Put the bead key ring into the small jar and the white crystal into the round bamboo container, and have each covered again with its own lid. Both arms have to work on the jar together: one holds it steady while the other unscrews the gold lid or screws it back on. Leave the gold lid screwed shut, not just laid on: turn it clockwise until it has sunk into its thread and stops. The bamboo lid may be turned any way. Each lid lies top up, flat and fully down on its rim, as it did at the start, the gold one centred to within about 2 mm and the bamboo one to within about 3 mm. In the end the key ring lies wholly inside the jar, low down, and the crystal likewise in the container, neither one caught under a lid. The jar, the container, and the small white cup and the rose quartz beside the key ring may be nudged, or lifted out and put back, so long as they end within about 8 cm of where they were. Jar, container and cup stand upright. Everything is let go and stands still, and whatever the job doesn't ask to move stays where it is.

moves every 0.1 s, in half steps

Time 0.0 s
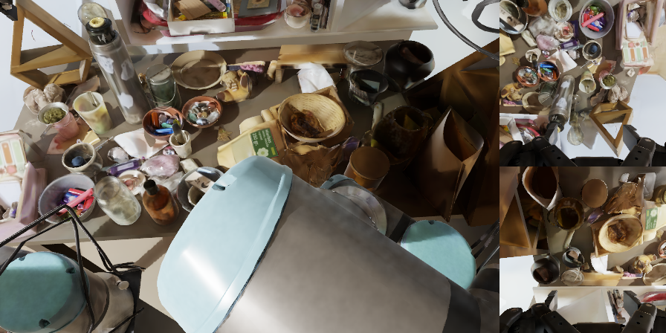C557 R570578384493588547401497490088 L389575368495587549401501489088

R496510495497490497500 L501514502497490497463
R491518489496482495500 L503528503493480495463
R479542475491460489500 L504564507487454487463
R470562465486440483500 L506596510479434481490
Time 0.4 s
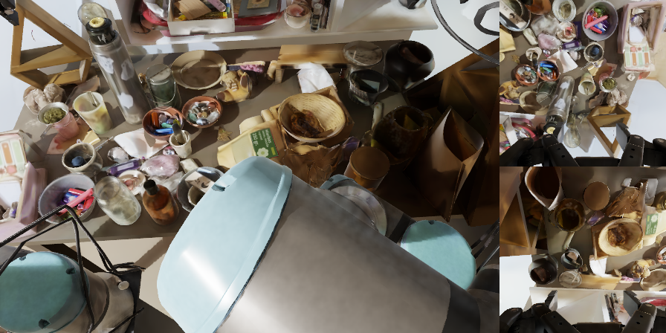C557 R569581383491589545401499483088 L389579368493588547402503480066

R460582452484420477500 L507624512472412476478
R455596444480406473500 L509644514467398473493
R450604437478398471500 L510656515466390471500
R448610434477392470500 L510662515464386470500
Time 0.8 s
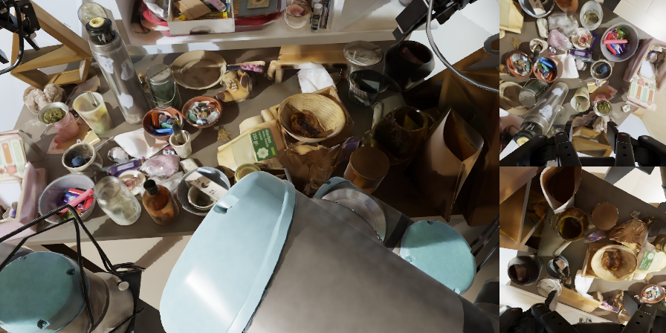C557 R564591376487593534414507449088 L390595370488594531418509443051

R448612434476390468500 L511664517464384470500
R448614431476390468500 L510666515463382468500
R451620432476388468500 L511666517463382468500
R452626430476388468500 L513666515463380468500
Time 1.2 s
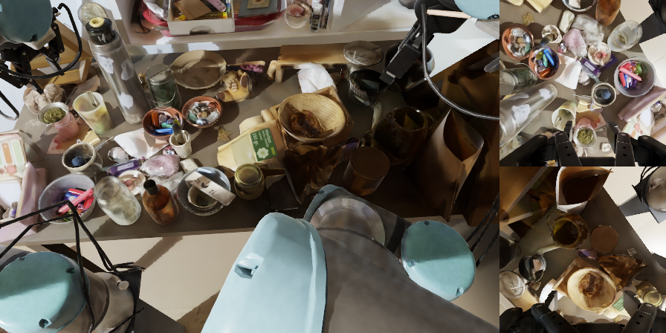C557 R558605368488598518447509415088 L391614372491599511456506410051

R462646430477396470500 L513666515463380468500
R472666429477402472500 L514666517463380468500
R488684432481416477500 L516672516464386470500
R499696436483428480500 L516678513466390471500
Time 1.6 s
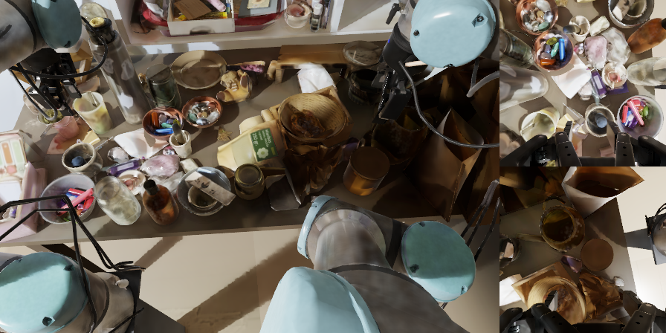C557 R554624360495600506487505401088 L393634375503600494504494400051

R503696448488448486500 L521686503472412476500
R505694459491462489500 L525694495477432482500
R502664472495476494500 L524670488485458489500
R501634483496486495500 L521644485492476494500
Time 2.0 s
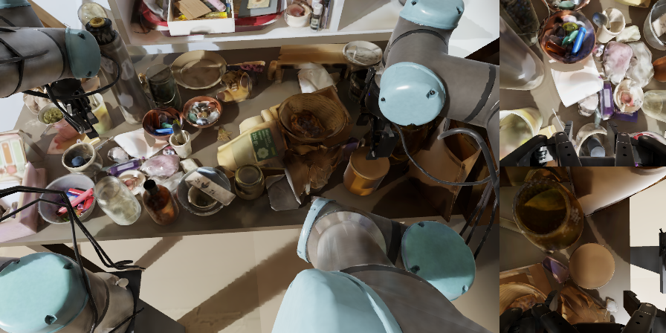C557 R555646355499600501505501400088 L396657375515598487533483407051

R501590489499492498500 L514598488495488497500
R499556493 L508560491499494498500
R499530496 L506532495
R500516497 L503516497
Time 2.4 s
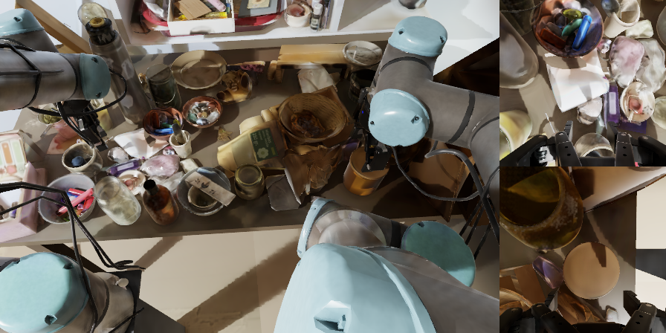C557 R555655354500600501508501400088 L397666374516598486537481409051

R500508497 L502508499
R502504499 L502504499
hold
hold
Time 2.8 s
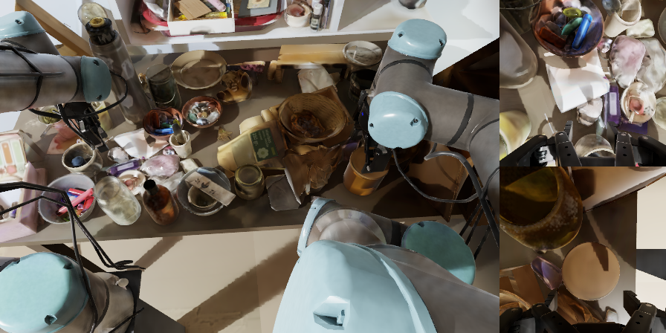C557 R555656354500600501508501400088 L397666373516598487537481409051

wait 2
R496514498 L506512498494492502505
R495530497499502498500 L510524497490484503505
R495546497 L515546493488482505505
R495556497 L518562490491482505505
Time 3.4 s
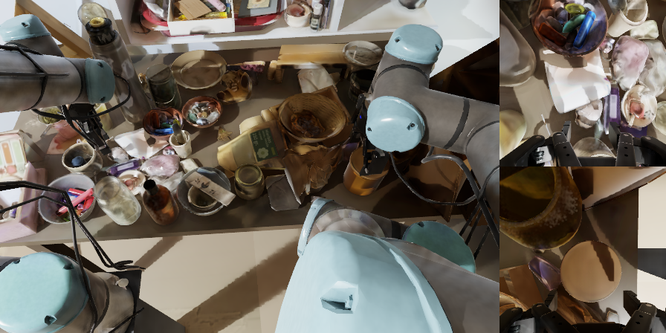C557 R555659354500600500507500400088 L399669373516597484541479411056

R503548497 L515562490493488504500
R512538498 L512558490497492503500
R513524500 L506540492
R511514501 L503526495
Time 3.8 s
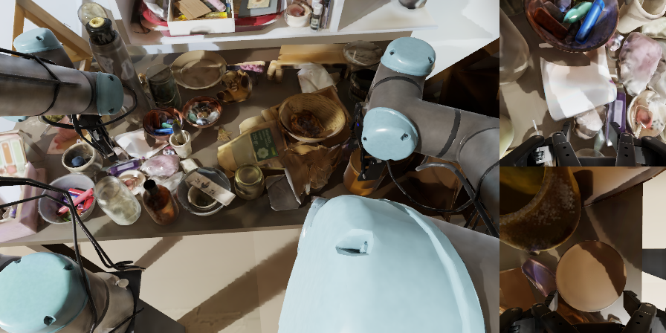C557 R555663354500600500507500400088 L400676372516597483545478414056

R506506500 L500514497
R503502500 L500506500
R503500500500500500460 L500504500500500500460
R503500500500500500460 L500502500500500500460
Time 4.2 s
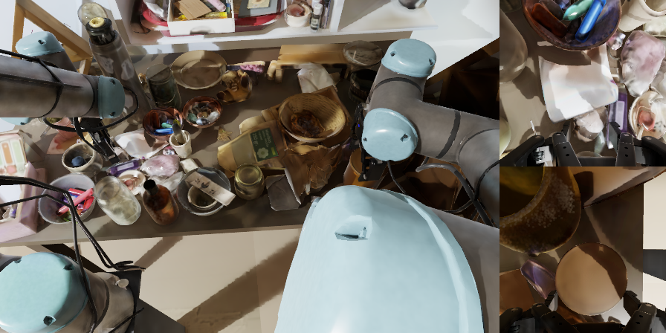C557 R556664354500600500507500400088 L400677372515597483545478414056

R503500500500500500460 L500502500500500500460
hold
R500498500500500500460 L500500500500500500460
R499498498500500500460 L500500500500500500460
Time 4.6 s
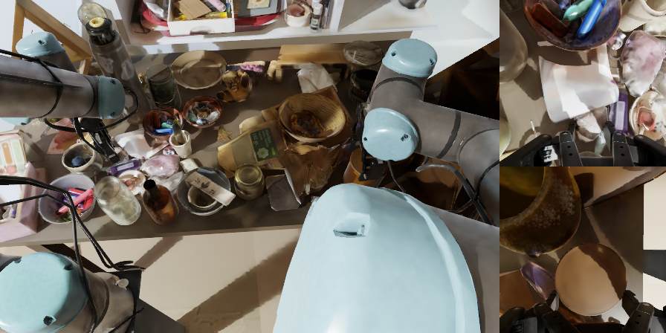C557 R556664354500600500507500400085 L400677372516597483545478414043

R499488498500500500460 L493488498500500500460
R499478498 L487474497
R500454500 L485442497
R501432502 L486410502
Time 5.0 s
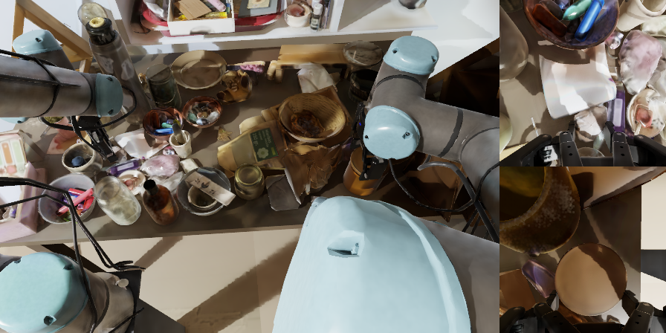C557 R556662354500600500507500400085 L399675371515597483545478414041

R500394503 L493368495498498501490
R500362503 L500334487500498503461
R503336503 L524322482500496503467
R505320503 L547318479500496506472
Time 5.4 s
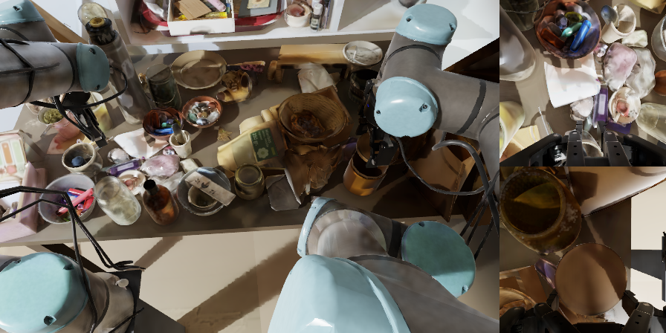C557 R556647354500600500507500400085 L400657370515597483546478414021

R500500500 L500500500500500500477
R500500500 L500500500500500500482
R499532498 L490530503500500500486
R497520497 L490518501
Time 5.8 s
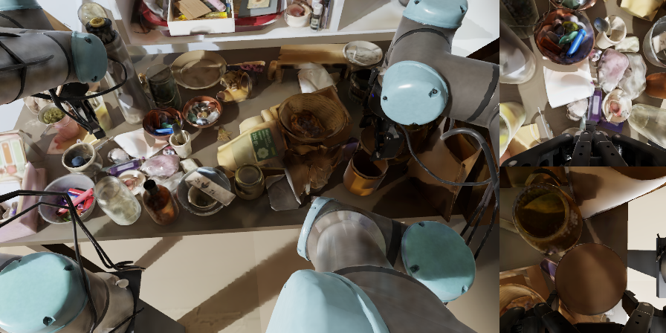C557 R556644354500600500507500400085 L401654370514597483547478414000

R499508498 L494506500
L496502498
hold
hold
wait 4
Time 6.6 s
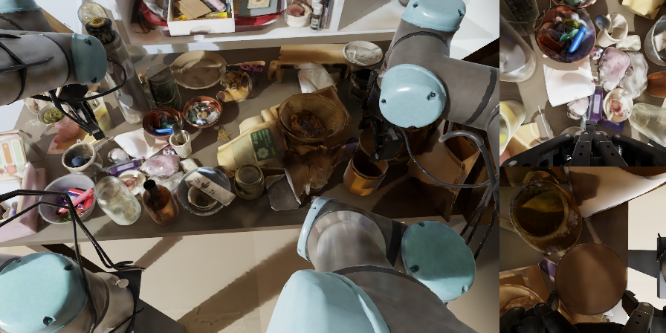C557 R556645354500600500507500400085 L400655370514597483547478415000

L500514503499504498540
L501530504499508498540
L501550507499512498540
L501564510499514498540
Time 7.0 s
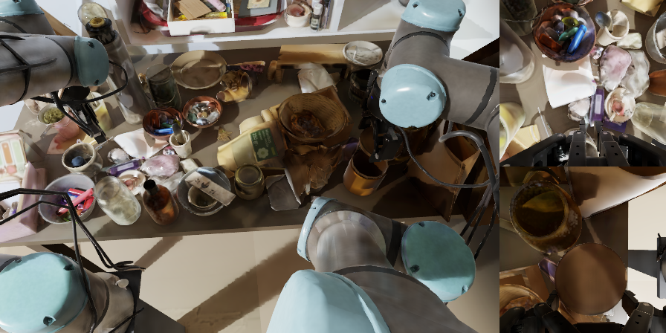C557 R556645354500600500507500400085 L400658370514597482545478413023

L499574511499516498536
L499580511499516498521
L501582507499514498510
L503584503499512498510
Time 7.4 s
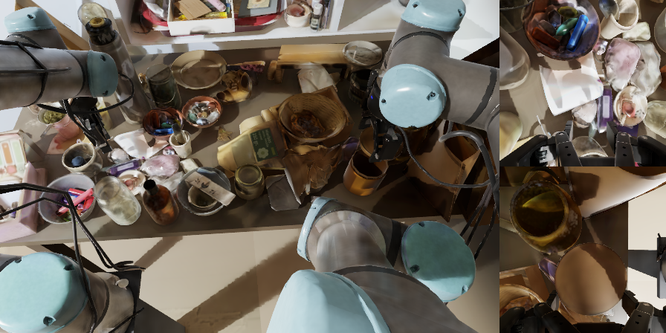C557 R556645354500600500507500400085 L400667372514597481539477411051

L506576498499508498500
L506568495500506500500
L508556494
L508544494
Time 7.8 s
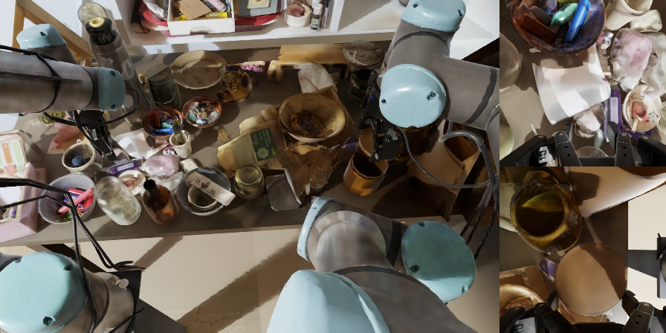C557 R556645354500600500507500400085 L400675371513597480536477410051

L506530495
L505520496
L503512497
L503506500
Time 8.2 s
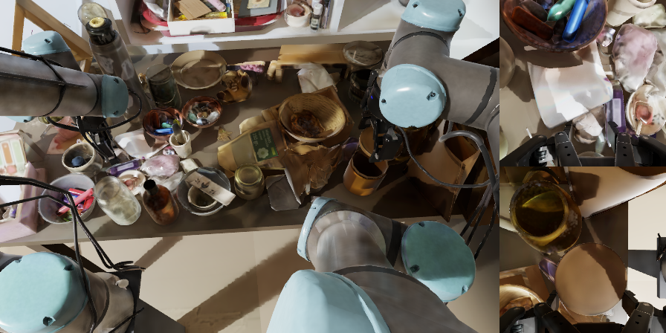C557 R556645354500600500507500400085 L401678371513597480536477410051

L503504500500500500460
L503504500500500500460
L503504500500500500460
hold
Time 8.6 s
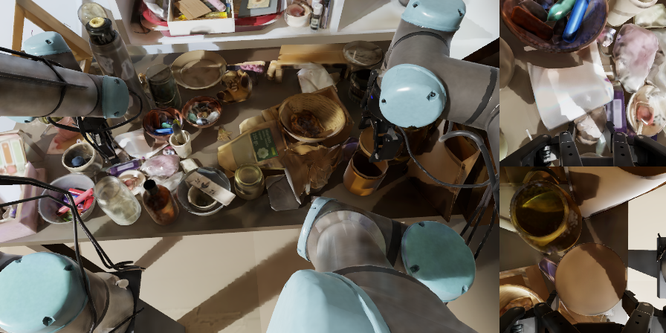C557 R556645354500600500507500400085 L401678371513597481536477410043

L500502500497500500460
L499502498497500500460
L499502498497500500460
hold
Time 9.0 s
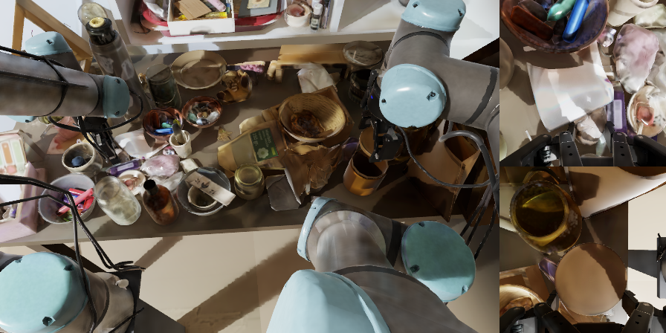C557 R556645354500600500507500400085 L401678371513597480536477410043

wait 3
R500480500 L493486498
R500462500 L487472497
R503426503 L485440497
R507396505 L486410502
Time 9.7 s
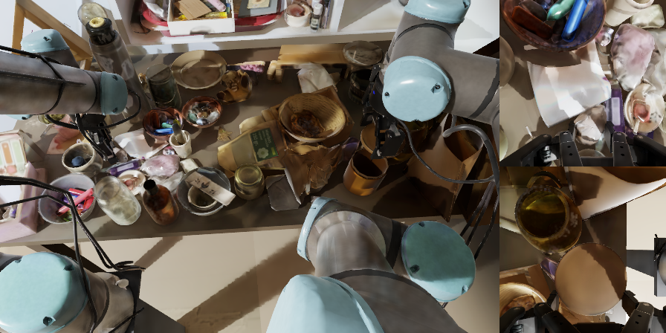C557 R556641354500600500507500400085 L400675370513597479536476410043

R520372512 L493368495501498502490
R531358518 L498334488
R553352532 L521318482503494503490
R572352542 L545314478501492504490
